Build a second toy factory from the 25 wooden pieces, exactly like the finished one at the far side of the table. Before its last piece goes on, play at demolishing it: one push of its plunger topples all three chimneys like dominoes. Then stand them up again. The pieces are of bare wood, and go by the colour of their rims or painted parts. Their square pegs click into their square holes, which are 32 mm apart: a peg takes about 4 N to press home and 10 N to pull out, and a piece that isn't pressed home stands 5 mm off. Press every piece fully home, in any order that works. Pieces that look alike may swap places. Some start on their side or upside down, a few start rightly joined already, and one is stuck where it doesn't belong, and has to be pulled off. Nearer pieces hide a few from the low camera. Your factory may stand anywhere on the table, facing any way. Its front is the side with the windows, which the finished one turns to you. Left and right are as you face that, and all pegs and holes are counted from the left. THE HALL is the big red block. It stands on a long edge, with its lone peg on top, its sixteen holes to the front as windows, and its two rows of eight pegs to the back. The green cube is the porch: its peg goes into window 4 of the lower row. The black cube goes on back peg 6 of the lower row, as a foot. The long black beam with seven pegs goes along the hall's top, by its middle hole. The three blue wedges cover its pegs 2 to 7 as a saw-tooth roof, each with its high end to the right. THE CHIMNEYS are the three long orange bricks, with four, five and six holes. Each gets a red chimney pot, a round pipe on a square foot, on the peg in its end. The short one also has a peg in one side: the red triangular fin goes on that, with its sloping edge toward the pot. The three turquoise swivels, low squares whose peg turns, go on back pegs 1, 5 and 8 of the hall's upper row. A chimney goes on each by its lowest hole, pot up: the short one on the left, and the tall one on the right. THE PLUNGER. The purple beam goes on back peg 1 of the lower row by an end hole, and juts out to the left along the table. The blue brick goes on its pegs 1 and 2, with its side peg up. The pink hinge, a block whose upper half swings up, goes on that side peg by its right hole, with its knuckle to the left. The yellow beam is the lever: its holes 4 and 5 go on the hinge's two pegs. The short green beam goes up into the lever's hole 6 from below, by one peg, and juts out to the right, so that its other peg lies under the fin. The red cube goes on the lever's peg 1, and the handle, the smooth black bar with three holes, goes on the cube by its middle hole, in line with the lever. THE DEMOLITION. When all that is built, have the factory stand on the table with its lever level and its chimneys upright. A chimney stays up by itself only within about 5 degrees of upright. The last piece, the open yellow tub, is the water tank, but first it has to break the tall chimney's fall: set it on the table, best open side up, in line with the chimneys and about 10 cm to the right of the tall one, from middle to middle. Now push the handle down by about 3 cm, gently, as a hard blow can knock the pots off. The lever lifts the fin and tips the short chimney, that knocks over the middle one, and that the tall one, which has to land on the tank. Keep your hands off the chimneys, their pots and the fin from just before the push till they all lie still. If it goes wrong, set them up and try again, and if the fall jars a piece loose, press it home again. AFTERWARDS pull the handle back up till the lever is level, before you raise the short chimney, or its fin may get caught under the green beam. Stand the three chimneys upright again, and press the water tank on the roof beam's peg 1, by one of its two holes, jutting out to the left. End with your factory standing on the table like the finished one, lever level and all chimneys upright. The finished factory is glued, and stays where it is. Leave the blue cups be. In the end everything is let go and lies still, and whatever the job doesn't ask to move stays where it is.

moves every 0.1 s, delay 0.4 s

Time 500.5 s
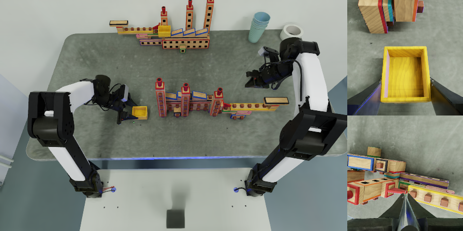C561 R567661374453586521588544515000 L458698364569572500503497400052

L501496501
L501498500
hold
hold
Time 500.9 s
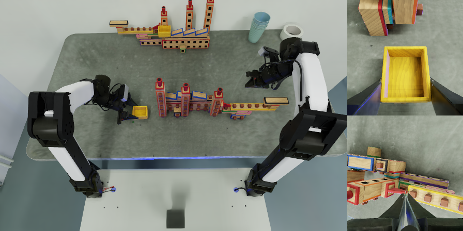C561 R567661374453586521588544515000 L459697364570571500502498400052

hold
hold
L500504500
L500507501
